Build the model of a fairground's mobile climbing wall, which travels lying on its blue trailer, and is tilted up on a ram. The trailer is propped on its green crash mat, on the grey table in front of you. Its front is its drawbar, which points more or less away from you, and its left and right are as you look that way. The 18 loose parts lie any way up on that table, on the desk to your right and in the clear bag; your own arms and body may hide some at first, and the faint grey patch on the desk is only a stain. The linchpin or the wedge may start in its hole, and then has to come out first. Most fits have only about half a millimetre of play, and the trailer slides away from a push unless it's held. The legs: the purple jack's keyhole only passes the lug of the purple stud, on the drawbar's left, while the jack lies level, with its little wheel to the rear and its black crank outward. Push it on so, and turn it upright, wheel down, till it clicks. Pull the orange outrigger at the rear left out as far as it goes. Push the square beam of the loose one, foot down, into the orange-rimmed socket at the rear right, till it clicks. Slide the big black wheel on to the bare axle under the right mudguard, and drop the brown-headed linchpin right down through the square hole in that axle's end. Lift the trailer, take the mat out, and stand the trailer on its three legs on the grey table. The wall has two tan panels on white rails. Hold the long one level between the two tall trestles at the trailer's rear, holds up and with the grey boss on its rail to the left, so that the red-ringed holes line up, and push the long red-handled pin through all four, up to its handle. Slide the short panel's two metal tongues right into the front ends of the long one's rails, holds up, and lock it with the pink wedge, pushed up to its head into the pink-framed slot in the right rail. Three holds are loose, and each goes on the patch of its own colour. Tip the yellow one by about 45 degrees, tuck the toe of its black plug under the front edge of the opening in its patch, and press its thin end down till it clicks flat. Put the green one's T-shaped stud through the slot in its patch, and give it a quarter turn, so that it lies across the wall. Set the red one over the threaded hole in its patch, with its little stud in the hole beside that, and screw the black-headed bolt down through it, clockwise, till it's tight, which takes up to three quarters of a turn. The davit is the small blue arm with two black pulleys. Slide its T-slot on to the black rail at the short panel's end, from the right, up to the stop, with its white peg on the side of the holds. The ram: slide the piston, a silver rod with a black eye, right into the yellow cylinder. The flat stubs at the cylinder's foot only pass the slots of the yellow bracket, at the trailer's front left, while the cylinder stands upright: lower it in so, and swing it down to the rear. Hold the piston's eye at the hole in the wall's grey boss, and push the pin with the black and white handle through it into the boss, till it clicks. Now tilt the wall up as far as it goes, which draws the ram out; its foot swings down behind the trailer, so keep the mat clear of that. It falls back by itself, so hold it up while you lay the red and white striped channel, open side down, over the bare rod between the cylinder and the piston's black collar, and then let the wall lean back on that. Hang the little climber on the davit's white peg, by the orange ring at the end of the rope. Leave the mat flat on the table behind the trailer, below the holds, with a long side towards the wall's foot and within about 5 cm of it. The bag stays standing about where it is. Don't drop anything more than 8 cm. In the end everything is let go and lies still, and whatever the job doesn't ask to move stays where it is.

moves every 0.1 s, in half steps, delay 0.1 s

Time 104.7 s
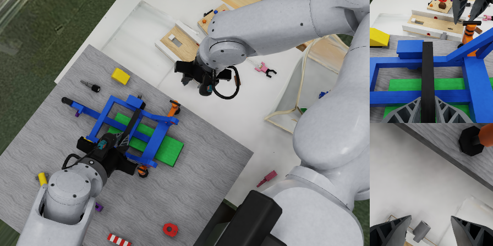C577 R509775339471596496404471504035e587665339 L468754301531570564590500457012e439674190

R586550501551492485500
R584554499551492485500
R584558494551494485500
R580560491551494485500
R573560491545494486500
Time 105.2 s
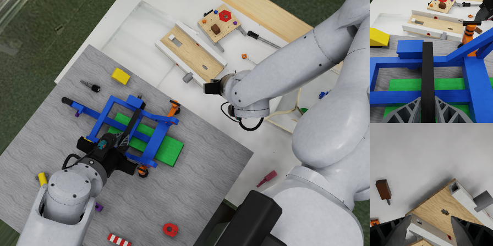C577 R532787345482585550402488486035e588672336 L468754301531570564590500457012e439674190

R566556491539494487500
R550544492530496489500
R537536490521498491500
R517520493511498495500
R504512491
